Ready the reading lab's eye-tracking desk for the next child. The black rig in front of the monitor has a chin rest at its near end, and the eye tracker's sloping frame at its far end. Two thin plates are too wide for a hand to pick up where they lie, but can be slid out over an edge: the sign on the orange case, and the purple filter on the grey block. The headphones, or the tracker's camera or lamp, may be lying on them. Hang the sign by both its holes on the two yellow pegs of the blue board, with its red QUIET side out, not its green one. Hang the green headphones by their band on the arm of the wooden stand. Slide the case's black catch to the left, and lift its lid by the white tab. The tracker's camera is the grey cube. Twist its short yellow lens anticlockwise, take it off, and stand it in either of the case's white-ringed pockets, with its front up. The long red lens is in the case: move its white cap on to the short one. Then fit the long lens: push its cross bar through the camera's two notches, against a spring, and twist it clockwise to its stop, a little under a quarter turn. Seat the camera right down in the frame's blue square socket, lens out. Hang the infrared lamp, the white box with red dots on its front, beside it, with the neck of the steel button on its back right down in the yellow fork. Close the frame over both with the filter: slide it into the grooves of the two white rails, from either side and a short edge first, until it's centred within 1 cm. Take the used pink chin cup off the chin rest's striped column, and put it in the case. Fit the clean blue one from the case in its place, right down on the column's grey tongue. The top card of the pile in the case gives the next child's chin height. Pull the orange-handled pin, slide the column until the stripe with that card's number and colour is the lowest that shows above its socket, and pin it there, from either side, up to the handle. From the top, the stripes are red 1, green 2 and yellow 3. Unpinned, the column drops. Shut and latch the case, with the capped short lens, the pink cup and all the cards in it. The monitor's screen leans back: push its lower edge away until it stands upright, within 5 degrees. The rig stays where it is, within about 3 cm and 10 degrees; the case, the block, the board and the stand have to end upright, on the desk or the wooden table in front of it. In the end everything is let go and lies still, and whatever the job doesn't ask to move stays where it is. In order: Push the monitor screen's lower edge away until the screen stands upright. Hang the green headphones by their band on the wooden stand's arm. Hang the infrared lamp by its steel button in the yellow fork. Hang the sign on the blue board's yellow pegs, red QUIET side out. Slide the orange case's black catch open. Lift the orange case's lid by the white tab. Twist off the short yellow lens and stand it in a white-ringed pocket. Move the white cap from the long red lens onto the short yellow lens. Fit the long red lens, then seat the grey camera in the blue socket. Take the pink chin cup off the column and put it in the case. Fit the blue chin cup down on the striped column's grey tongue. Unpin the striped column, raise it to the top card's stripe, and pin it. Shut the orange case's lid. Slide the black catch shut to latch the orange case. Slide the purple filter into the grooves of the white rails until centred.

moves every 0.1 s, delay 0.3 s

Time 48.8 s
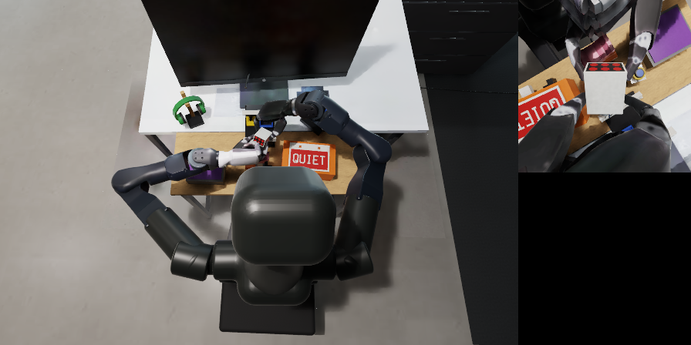C572 R501726365479592466415500553043e584703337 L498727359552518584585503447043e398713315

hold
hold
R500500500500500500523
R500500500500500500523
R500500500500500500518
R500500500500500500505
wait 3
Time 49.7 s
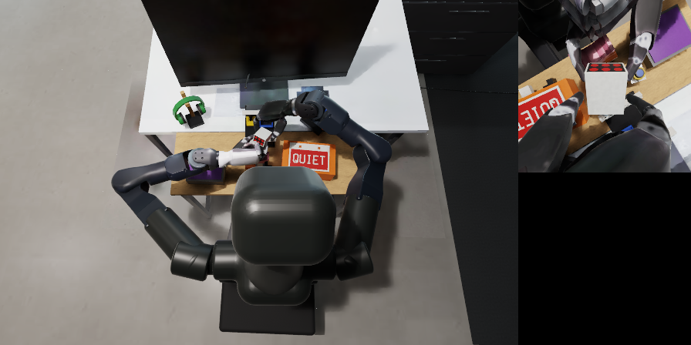C572 R501726365479592466415500553055e584703337 L498727359551518584585503448043e398713315

R502490504
R505480507
R508471509503502502500
R512469510505504505500
R520473508506509509500 L493503506501498498490
R526479506507512511500 L486507512501496495490
R531488502507511510500 L478508520501493494490
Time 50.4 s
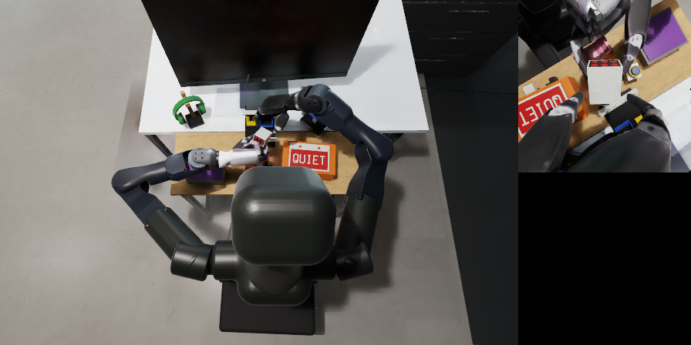C572 R502718367476592468416497554055e586700337 L498727359551518584585503448043e398713315

R532496501506511509500 L474507526502491494490
R527500500504509507500 L476505525503492494490
R527502500504509506500 L479511523504492496490
R528503499505509507500 L480519524505491498490
R529504499505509507500 L481521523504491498490
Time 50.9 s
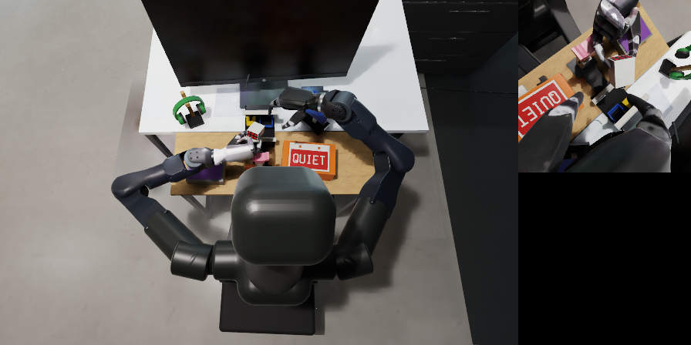C572 R512707369455588484429475565055e600701330 L492730367545511588589497455043e397718311

R535507498505511507500 L486527518503493498490
R540509497505513508500e536514460 L488530514504495499490e511535487
R532511497503510505500 L493523507502497500490e510532487
R533514496502509504500 L494520504500497498490
R535512494505511507500 L495516503501498499490
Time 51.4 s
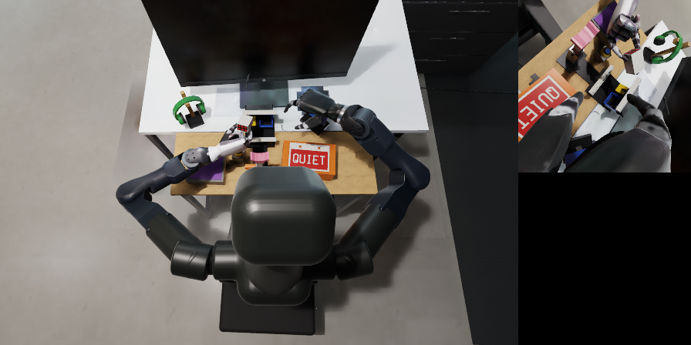C572 R525705369441581502444458572055e613708318 L483739378534501594594499466043e397725308

R531512494504509505500 L496511504
R533518493502509504500 L499504502e506516493
R535516493504510506500 Le507516492
R533516492503510505500
R533520491502510504500
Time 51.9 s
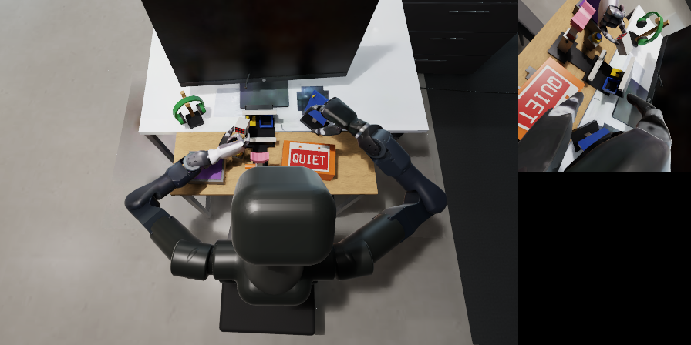C572 R540708368434572519463446576055e624713302 L480748380530500595595500470043e400735304

R535519490504510505500
R532519491503509504500
R532521490502510504500 Le505510495
R534519490504511506500 Le506511494
R530519490503509505500
